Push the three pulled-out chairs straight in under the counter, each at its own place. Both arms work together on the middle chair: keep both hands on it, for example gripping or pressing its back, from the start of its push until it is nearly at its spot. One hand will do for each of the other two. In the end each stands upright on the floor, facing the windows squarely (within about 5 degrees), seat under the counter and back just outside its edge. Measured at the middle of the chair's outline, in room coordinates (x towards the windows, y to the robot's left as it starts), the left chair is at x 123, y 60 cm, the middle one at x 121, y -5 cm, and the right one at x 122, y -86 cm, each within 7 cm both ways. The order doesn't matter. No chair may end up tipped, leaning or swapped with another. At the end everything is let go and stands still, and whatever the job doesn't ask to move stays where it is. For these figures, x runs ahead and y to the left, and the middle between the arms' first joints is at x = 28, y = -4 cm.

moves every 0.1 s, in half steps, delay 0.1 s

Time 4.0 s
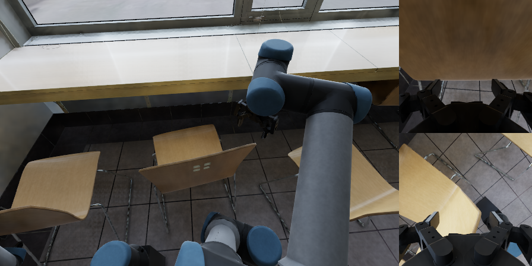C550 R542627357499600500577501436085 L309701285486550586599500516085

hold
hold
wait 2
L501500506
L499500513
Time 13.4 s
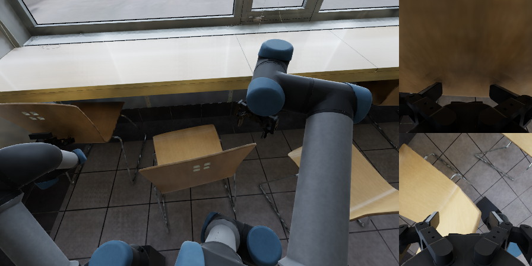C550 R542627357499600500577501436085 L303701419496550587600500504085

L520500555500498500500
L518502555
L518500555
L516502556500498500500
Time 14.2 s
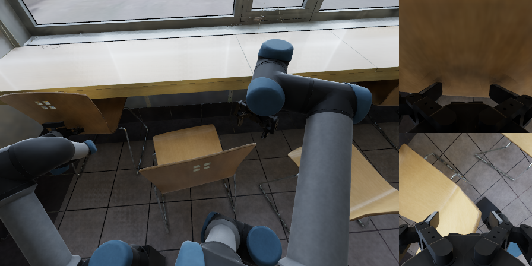C550 R542627357499600500577501436085 L308701437494550586600500507085

L512502556
L510502557
L511502554
L508502542
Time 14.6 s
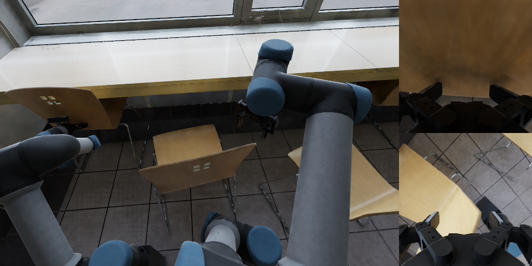C550 R542627357499600500577501436085 L309701447493550586600500508085

L508502532
L506502517
L505502511
L504502505
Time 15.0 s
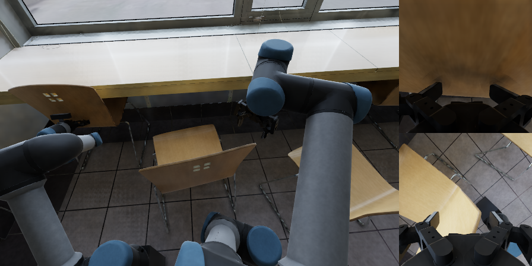C550 R542627357499600500577501436085 L310701451493550586600500508085

L504502505
L504502505
L504502505
L504502505
L504502505
R499498498 L509498496497498499500
R498496495501498497500 L517492488494498501500
R493490490504494494500 L536478468485496500500
R489486485506492493500 L549466454480496500500
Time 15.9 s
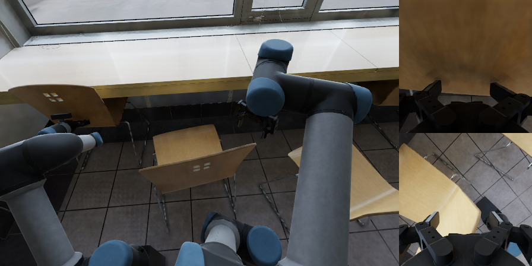C550 R542627356500600500577500437085 L311700449492552585600500510085

R486480478507488490500 L570450427472492501500
R484478474509486490500 L580442409468490501500
R482474471510484487500 L592436393464490503500
R481474471510484489500 L593434389465490505500
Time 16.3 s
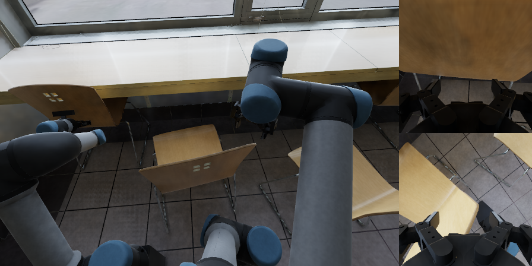C550 R540624352506600505582498442085 L324692436487566574599503514085

R482474471510484487500 L595436383466492507500
R482476471510484489500 L594438381467490508500
R482476471510484487500 L593442380468492508500
R482476471510484489500 L591444380471492509500
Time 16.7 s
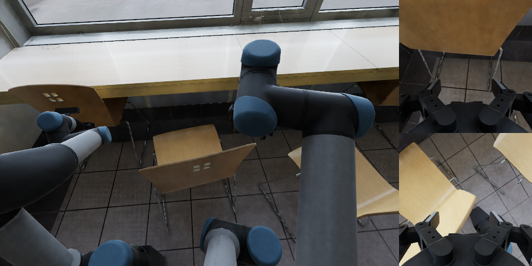C550 R536619347512599511587495450085 L340680415481580557598511518085

R482476471510484489500 L588446378473494508500
R485478472510484489500 L587446376473494508500
R485480472510484489500 L585446372475496509500
R485480472510484489500 L585446372475496509500
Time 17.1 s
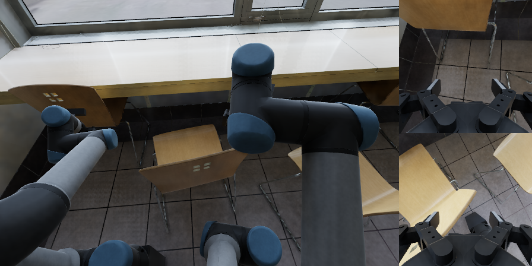C550 R533615342517597519591492459085 L356670393474587541596519520085

R484482470512484488500 L583448371478498510500
R484482470512482488500 L580448370478500510500
R484486470512482488500 L580450370478502510500
R484486470510482489500 L580450370478502510500
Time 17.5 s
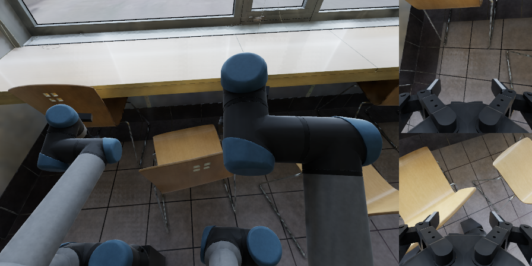C550 R531612336522594527594488467085 L371661369469591528595527517085

R486492469510482489500 L581452372481502511500
R489492470510482487500 L578452375483504510500
R489498470510482487500 L578454384484504509500
R487498471511482486500 L577454389484506509500
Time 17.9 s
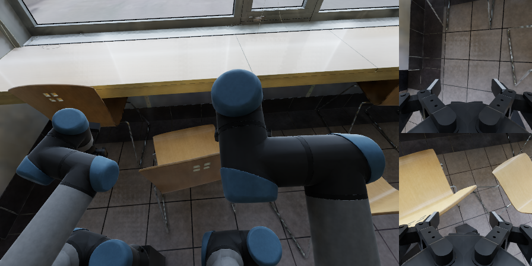C550 R528611331525590535596482477085 L386653346463592517593535512085

R489504470512480488500 L580458394486506508500
R490504472512480488500 L581460398488508508500
R490510474510480487500 L581468411492506506500
R489512476510482487500 L579474423495508504500
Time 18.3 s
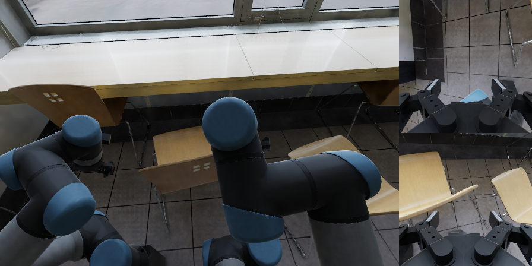C550 R526611326527585544596476487085 L400645326459591510591541504085

R491514480509482490500 L577484437502506504500
R493516484509484490500 L577490446503506503500
R493518485509482490500 L583498454510506502500
R492522488510482489500 L589504460511506500500
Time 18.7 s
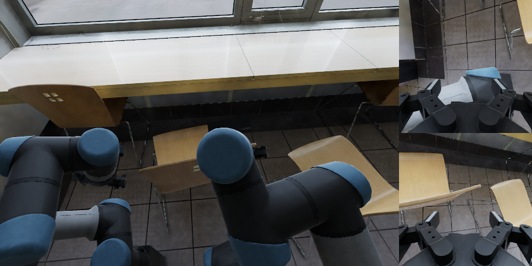C550 R525614322528581551595469496085 L414643315457590512590543501085

R491528491510480489500 L609520469523506498500
R489536494510480489500 L623532476530506498500
R489542500512480488500 L636552492543506498500
R489546505512480488500 L640562503547506497500
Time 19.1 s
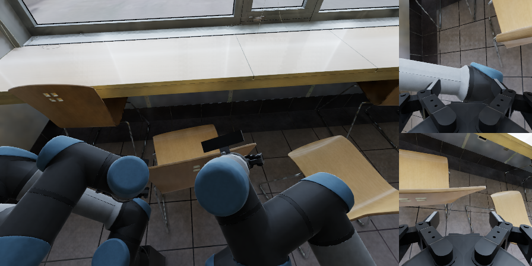C550 R523620321527576559592462506085 L434647310459587527591542504085

R491548510514482487500 L637578522552504494500
R493550514514484487500 L631584533554504493500
R497552517514486487500 L619596550554502493500
R498554521514488487500 L609602558553502492500
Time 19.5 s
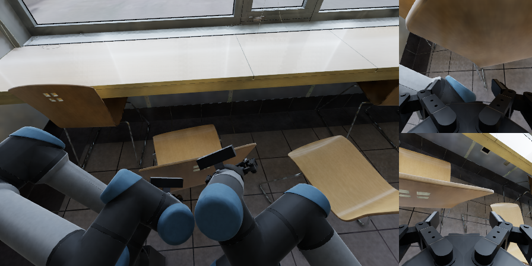C550 R522629323526568568588454512085 L458661314463575555593535514085

R501554522514490487500 L592606568549502491500
R502552523515492489500 L580604572547502492500
R504544518511496491500 L558590566537502494500
R503538516510498493500 L546578558529502496500
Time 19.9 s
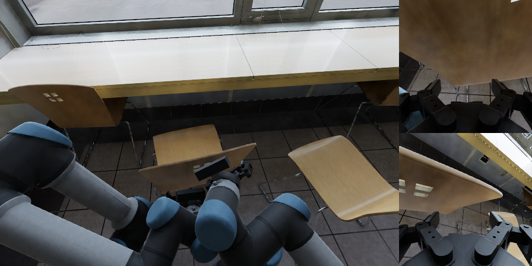C550 R522639327527560575584447513085 L475679326468557575594525522085

R503524512506498495500 L527552541516502497500
R501518508505498496500 L517536528512500497500
R502506504 L505514511
L501506506
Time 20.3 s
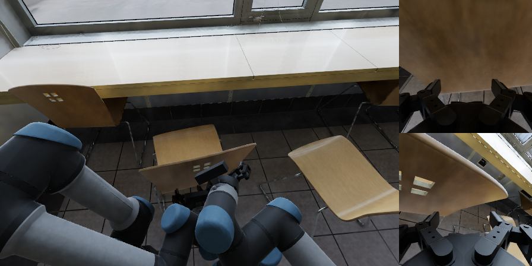C550 R522643329528556578582443512085 L480689332470549582595520524085

hold
hold
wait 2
R498500505 L497502503
R495500513 L493502510501502502500
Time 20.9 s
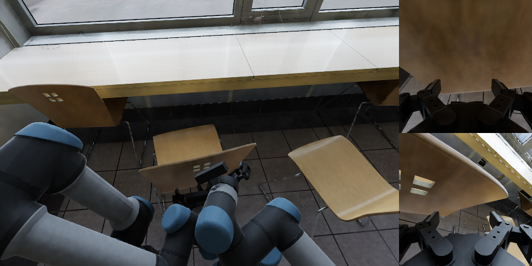C550 R522643329528556578581443512085 L480689333470549582595519524085

R492500530503500501500 L486504524
R488500542 L482502534499502503500
R487500545502498504500 L482502539
R486502541 L484500538
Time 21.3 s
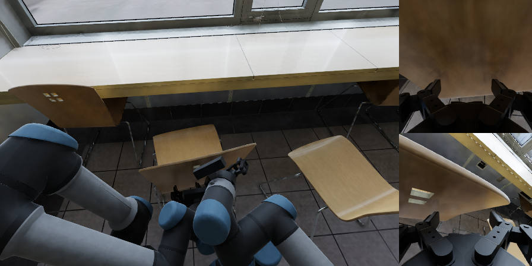C550 R521643334527555579582444511085 L478689337470549582595520523085

R482500534502496510500 L483500536501502502500
R479502531504494514500 L481498537
R476498530506494519500 L480498538500504504500
R475500533506494519500 L477498541500504504500
